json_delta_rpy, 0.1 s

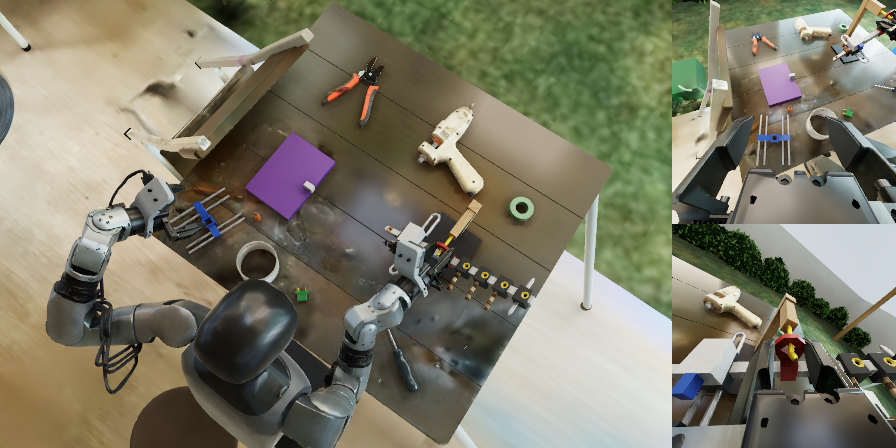R 397 -135 151, 98 -9 -17, 0 -87 48, 30. L 154 284 210, 75 -30 -59, -35 -94 3, 82. Camera 51 -151 1237, 23 19 -96, 61 -79 -1

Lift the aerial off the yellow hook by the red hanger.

{"right": {"grip": 0.00}}
